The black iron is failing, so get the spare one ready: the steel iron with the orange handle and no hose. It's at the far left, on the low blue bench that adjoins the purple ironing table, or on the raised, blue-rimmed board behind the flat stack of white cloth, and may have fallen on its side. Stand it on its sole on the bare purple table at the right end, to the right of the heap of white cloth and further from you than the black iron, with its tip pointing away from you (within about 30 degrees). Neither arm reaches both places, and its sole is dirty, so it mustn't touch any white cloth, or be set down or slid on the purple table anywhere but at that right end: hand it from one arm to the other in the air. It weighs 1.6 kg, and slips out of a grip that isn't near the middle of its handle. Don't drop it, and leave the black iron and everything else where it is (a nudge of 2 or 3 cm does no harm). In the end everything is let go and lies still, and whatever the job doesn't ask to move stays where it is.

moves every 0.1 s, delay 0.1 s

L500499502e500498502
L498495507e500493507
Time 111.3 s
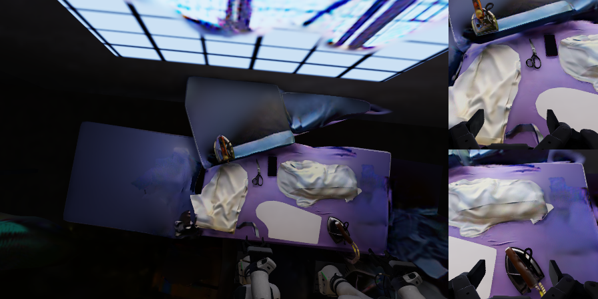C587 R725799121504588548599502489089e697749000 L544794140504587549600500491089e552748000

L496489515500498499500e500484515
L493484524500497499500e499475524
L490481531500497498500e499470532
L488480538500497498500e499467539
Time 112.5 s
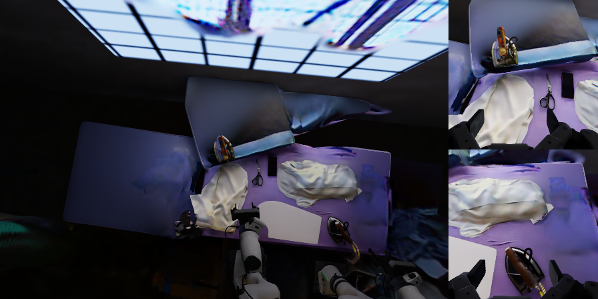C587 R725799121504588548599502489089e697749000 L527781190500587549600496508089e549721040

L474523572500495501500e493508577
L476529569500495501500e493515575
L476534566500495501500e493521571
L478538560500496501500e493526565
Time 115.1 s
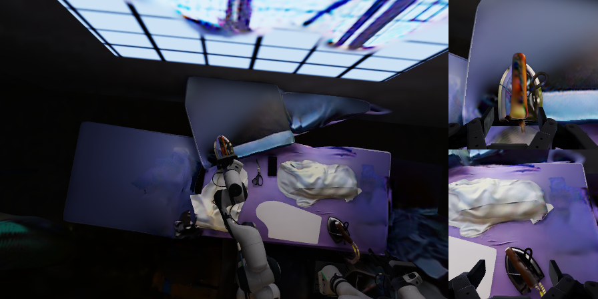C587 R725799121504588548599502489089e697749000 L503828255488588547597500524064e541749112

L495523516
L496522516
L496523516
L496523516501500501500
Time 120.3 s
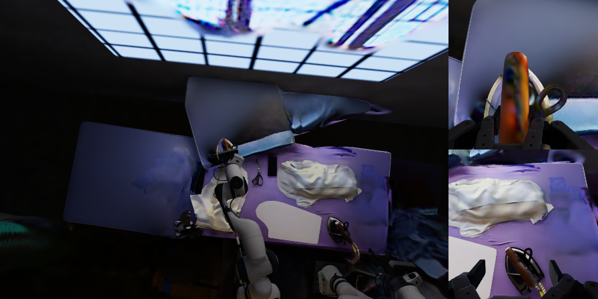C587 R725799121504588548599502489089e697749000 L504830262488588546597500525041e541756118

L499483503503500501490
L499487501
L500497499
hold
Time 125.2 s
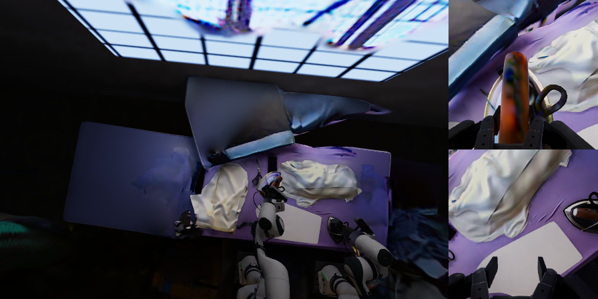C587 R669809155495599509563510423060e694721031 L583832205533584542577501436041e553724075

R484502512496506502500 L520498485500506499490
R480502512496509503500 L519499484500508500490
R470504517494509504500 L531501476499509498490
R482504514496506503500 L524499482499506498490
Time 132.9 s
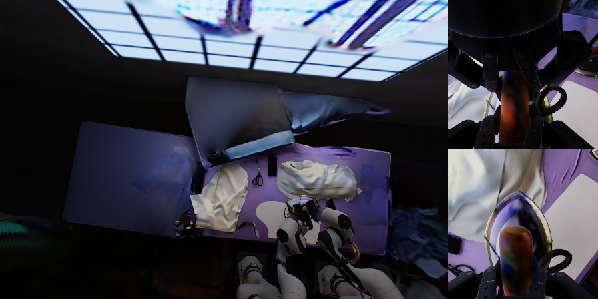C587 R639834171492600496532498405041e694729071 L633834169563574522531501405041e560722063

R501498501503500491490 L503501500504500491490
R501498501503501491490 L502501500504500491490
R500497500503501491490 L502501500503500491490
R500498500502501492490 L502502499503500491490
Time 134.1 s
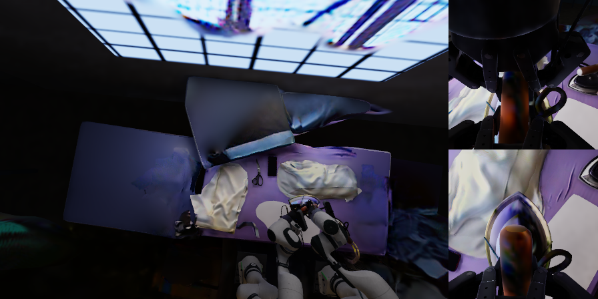C587 R640833172511599502532498405041e690730071 L634834169576559527532502405041e559722065

R499499500
hold
R499498500
R499498500
R499499500
L500500499499500500523
L501498500499500500523
L500498500500500500523
R501498501 L496502500500500501516
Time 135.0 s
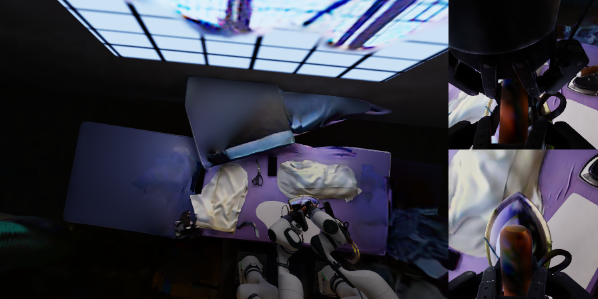C587 R639833171511599501532498405041e690730071 L635833169576559527531502405052e559722064

R502498501 L489499497499500500507
R503498502 L481494495
R510498502501499500490 L470487491
R516499501500497500490 L467484488
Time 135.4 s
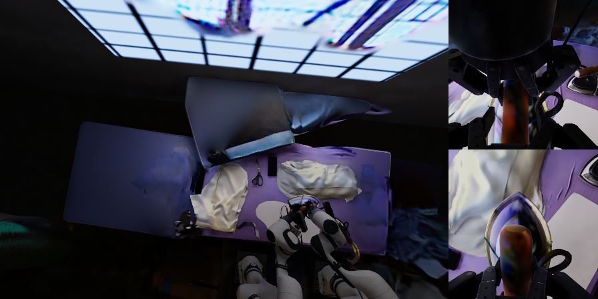C587 R639833172510599502532498405041e690730071 L633830169577558527531503405064e559721061

R515500500 L475490490
R520501500500496500490 L475490491
R525501501501493500490 L473489491
R526501500501494500490 L473488491
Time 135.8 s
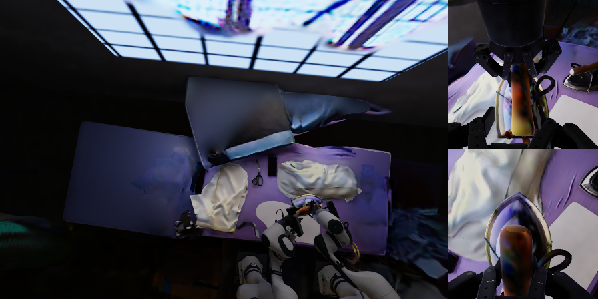C587 R645833172511599502537498407041e692729069 L624823165577559527531503405064e557720050

R530501500500494500490 L481493492
R528501501500492501490 L487499495
R535500501500492500490 L484497496
R525500501500495500490 L487498496
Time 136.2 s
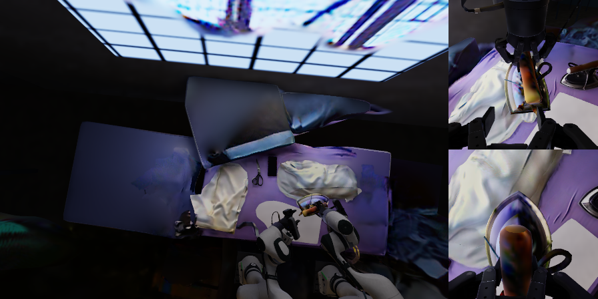C587 R659833173510599504547498412041e695727065 L616817163577559526531503405064e557721042

R521501500500495500490 L493503497
R523501501501493501490 L497506499
R538501501501492500490 L497505500
R530500501500495500490 L496505500
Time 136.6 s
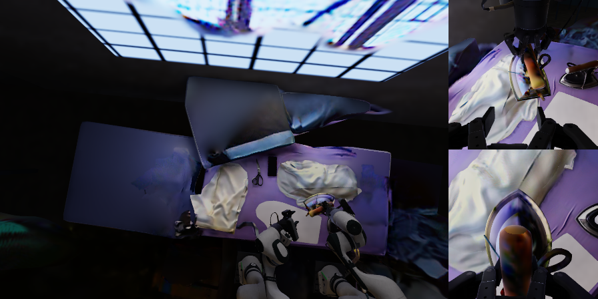C587 R667833173510599504554498416041e696726063 L614816162577559526531502405064e557721040

R523500500500495500490 L497504500
R522500501500492501490 L498502500
R537500501500491500490
R530501501500495500490
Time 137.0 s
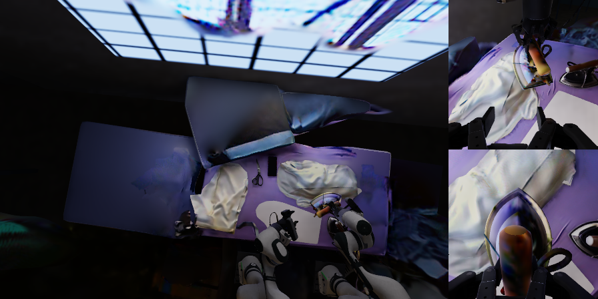C587 R681833174509599505564498423041e699724060 L614817162576559526531502405064e556721041

R523501501501495500490
R522501501501493500490
R537500501501492500490
R530500501500495500490
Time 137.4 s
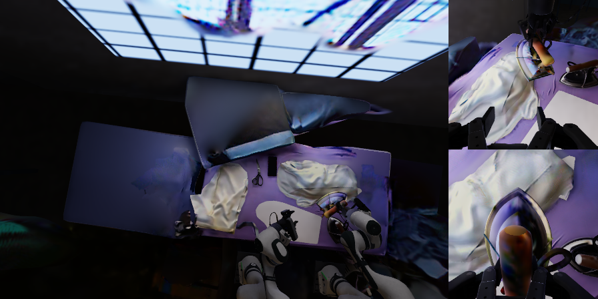C587 R693834174509599507571498429041e700724058 L614817162576559526531502405064e556721041

R523501500500495500490
R522502498500493500490
R536503498500492500490
R530501499501495500490
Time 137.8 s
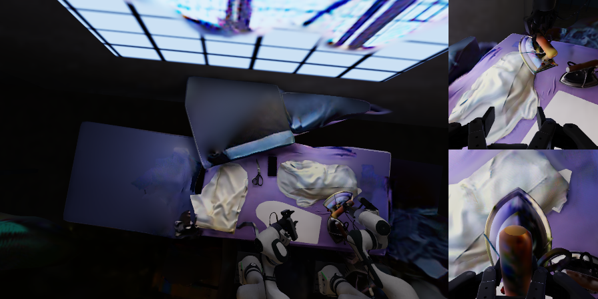C587 R705834174508599507577498436041e702724058 L614817162576559526531502405064e556721041

R523502498501496501490
R520503496501494501490
R536504493500493500490
R530503496500496499490
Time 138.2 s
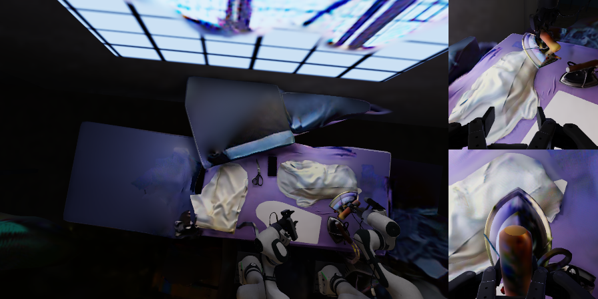C587 R713835173507599508581499442041e704723057 L614817162576559526531502405064e556721041

R523503496500497500490
R521504496501495500490
R535506492501494500490
R529504494501496500490
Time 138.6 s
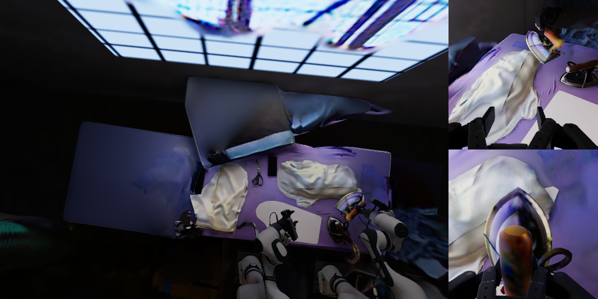C587 R727837171507599508586498448041e706723057 L614817162576559526531502405064e556721041

R522503494500496500490
R521504495500495500490
R535506492500494500490
R529505494501496500490
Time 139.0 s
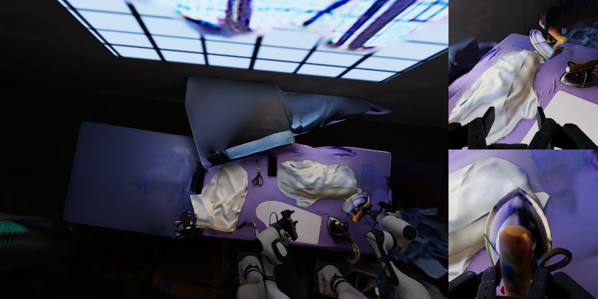C587 R739839168506599509589498455041e708723056 L614817162576559526531502405064e556721041

R523504496501496500490
R521504496501495500490
R534506492500495500490
R529505493500497500490
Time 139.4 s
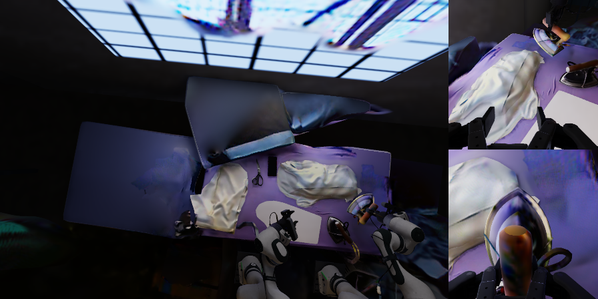C587 R750841165506599510592499461041e710724057 L614817162576559526531502405064e556721041

R523504496500496500490
R522503497501494500490
R535506493501494500490
R529505494500497500490
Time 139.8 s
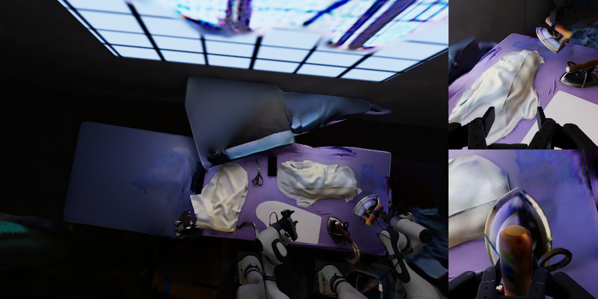C587 R761842163505599510595499468041e713725058 L614817162576559526531502405064e556721041

R523506496500497500490
R521506498500495500490
R534509492500495500490
R528507493
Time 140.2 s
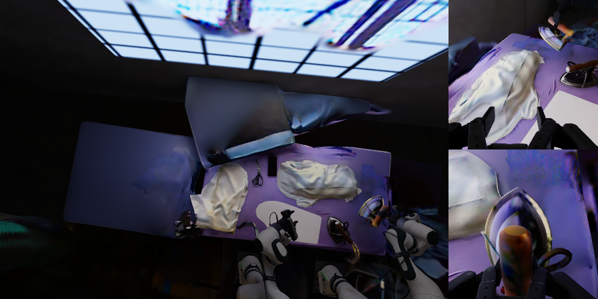C587 R772845160504599510596499474041e717726061 L614817162576559526531502405064e556721041

R521509496501498500490
R519511498501497501490
R529516494500497500490
R525511494
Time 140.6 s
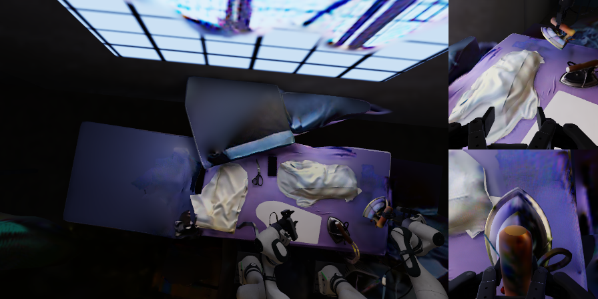C587 R782850158503599511597499478041e720728063 L614817162576559526531502405064e556721041

R513508498
R507507500
R513510497501499500490
R516511496
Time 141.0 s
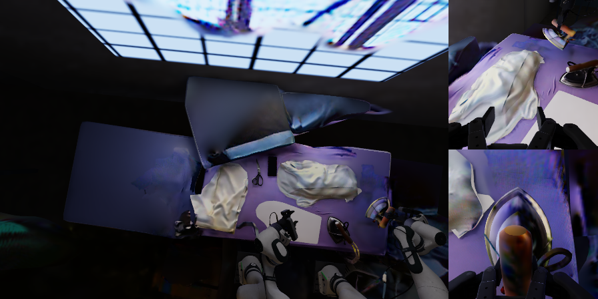C587 R789854157504599510598499479041e724730066 L614817162576559526531502405064e556721041

R510506498
R504504500
R504504499
R506506498
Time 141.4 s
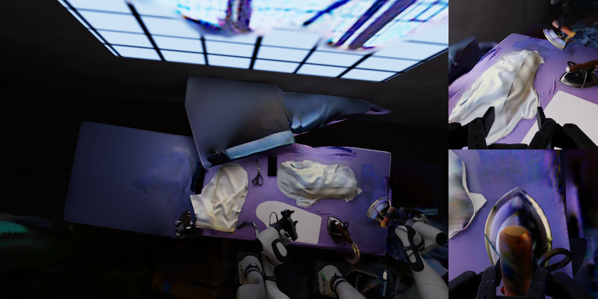C587 R792856156504599511598499480041e726731068 L614817162576559526531502405064e556721041

R507506498
R507506499
R504504499
R502502499
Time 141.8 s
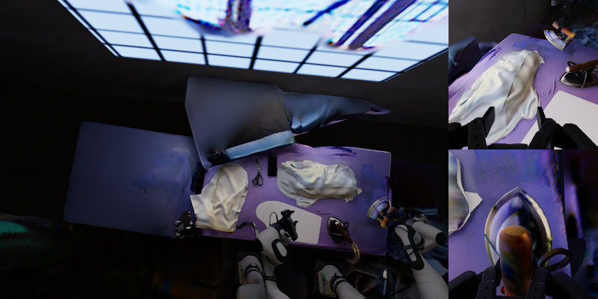C587 R795859155504599511598499480041e727733069 L614817162576559526531502405064e556721041

hold
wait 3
R501504499496500501490
R501508500492500502490
R501512502490500502490
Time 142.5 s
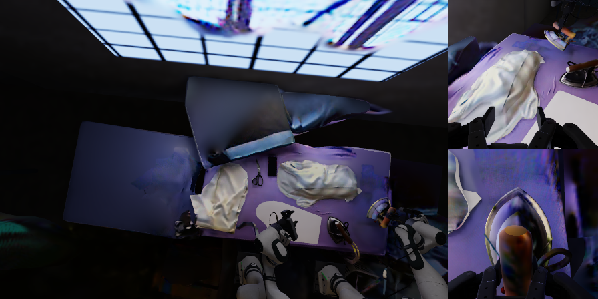C587 R795860155503600508598499480041e728734070 L614817162576559526531502405064e556721041

R503513504491500501490
R502512501494500501490
R502511499495500501490
R502509502494500500490
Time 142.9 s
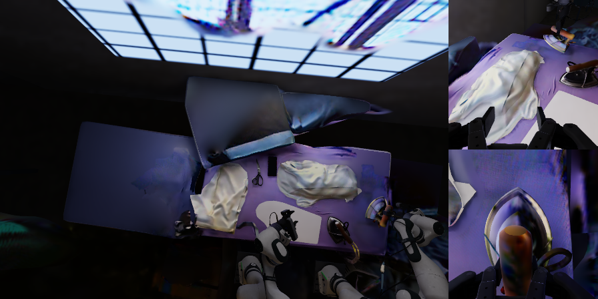C587 R795865156501600498598499480041e731739077 L614817162576559526531502405064e556721041

R502509505491500501490
R501509508490501502490
R503509508490501502490
R504509505489500501490
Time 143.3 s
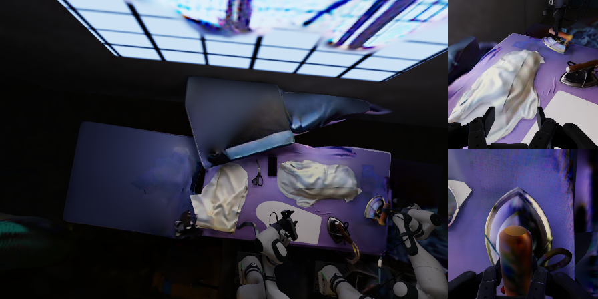C587 R795868158499599490598499480041e733743082 L614817162576559526531502405064e556721041

R503508505489500501490
R502506503492500501490
R502505502494500501490
R502504501494500501490
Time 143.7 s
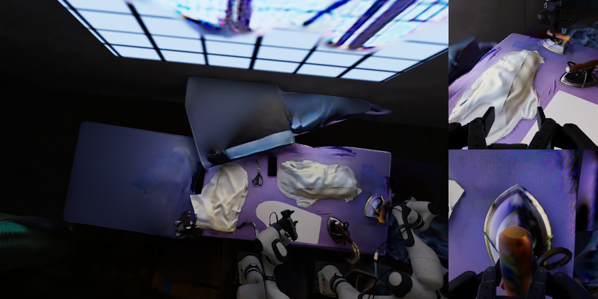C587 R796871161497597477598498480041e735752089 L614817162576559526531502405064e556721041

R501506501492500501490
R501505501494500501490
R501505500494500501490
R501505500494500501490
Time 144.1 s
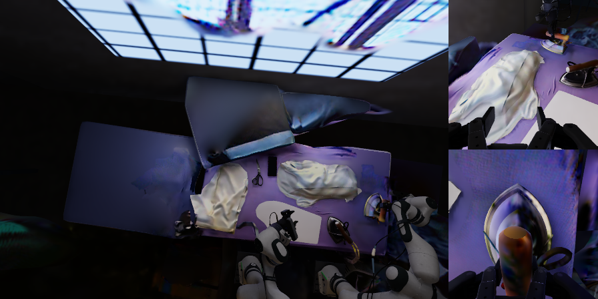C587 R796873163496595470598498481041e736758093 L614817162576559526531502405064e556721041

R501504500495500501490
R501503498
R501501497
R500501496
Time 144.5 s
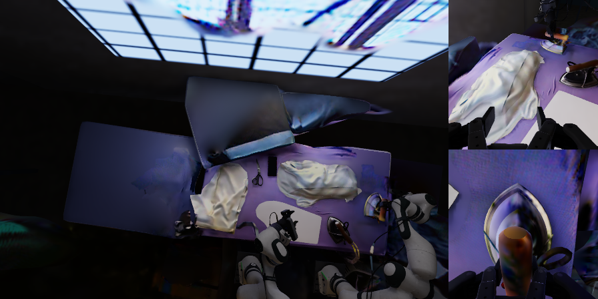C587 R797874164496594467598498481041e737762096 L614817162576559526531502405064e556721041

R499502496
R499502496
R499502496
R499502497
R500501498
hold
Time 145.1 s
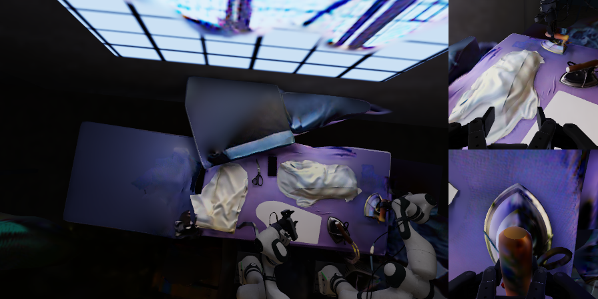C587 R796874163495594466598498481041e737762096 L614817162576559526531502405064e556721041

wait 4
R500502501
R500503503498500500490
R501505505
R501506506497500500490
R501504505
R501503504498500500490
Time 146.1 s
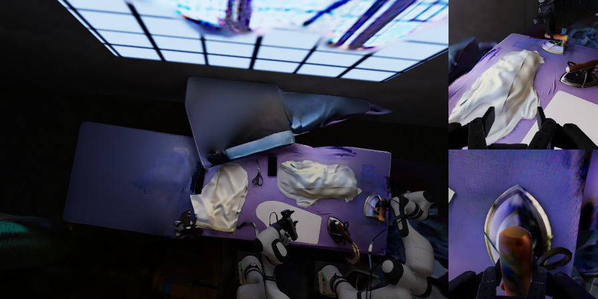C587 R797876164495593463598498481041e738766098 L614817162576559526531502405064e556721041

R500503504
R500502504
R500501503
R500501503
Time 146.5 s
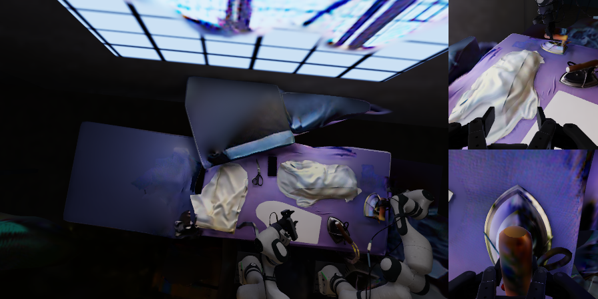C587 R797876164495592461598498481041e738768099 L614817162576559526531502405064e556721041

R500501503
R500501503
R500501503
R500501503
R500501502
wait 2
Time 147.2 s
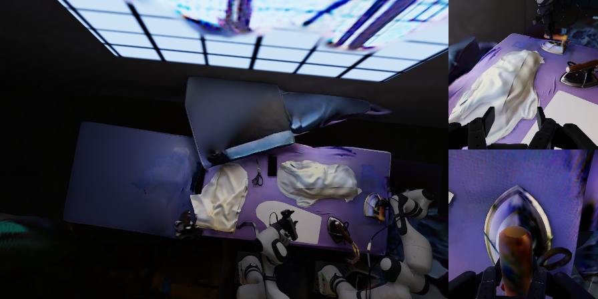C587 R797876165495592462598497481041e738769099 L614817162576559526531502405064e556721041

hold
R501500501500500500517
R501499501500500500517
R500499501500500500517
R499499498499500501512
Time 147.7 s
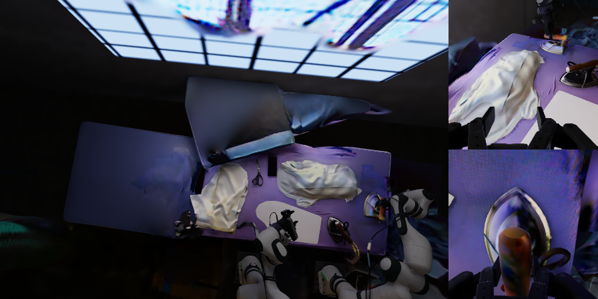C587 R797876166496593462598497481050e738769099 L614817162576559526531502405064e556721041

R498493495
R499484496
R498471495501500501500
R497465492503500501500
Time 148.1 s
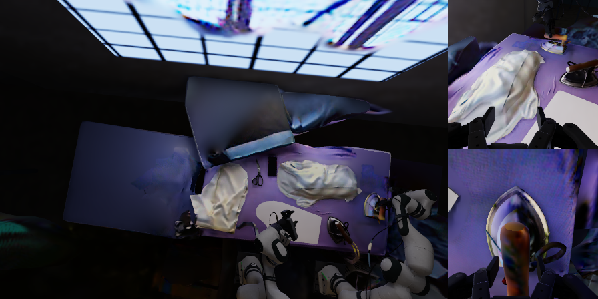C587 R797872166496592462598497480058e738768098 L614817162576559526531502405064e556721041

R495464487506499500500
R495466485509499500500
R494475486508500500500
R495482488507500500500
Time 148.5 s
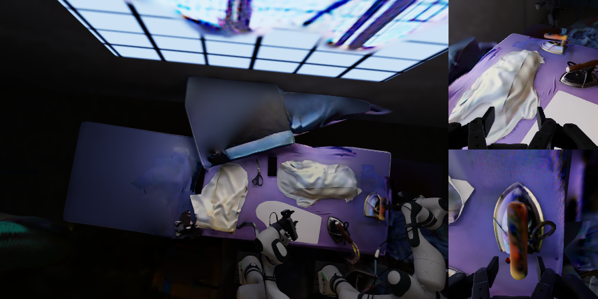C587 R797856164497596470598497480058e734753090 L614817162576559526531502405064e556721041

R497495494503499501500
R497502496
R498505497
R498504498
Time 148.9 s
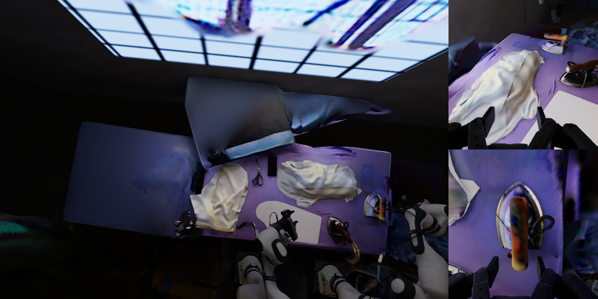C587 R796851161497597477598498480058e732745085 L614817162576559526531502405064e556721041

R498502497
R499501498
hold
hold
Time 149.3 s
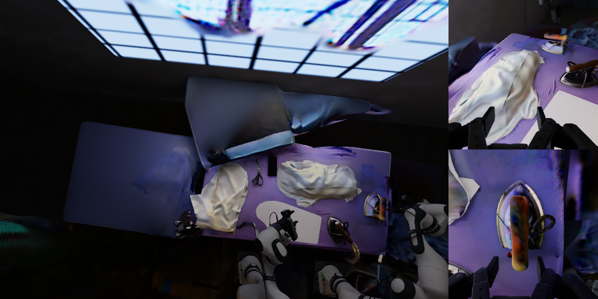C587 R796851161497597476598499480058e732746085 L614817162576559526531502405064e556721041

hold
hold
hold
hold
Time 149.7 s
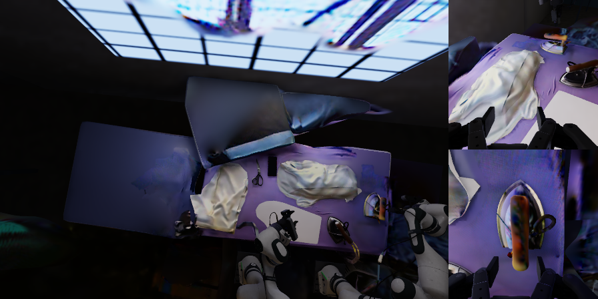C587 R796851161496597476598499480058e732746085 L614817162576559526531502405064e556721041

hold
hold
hold
hold
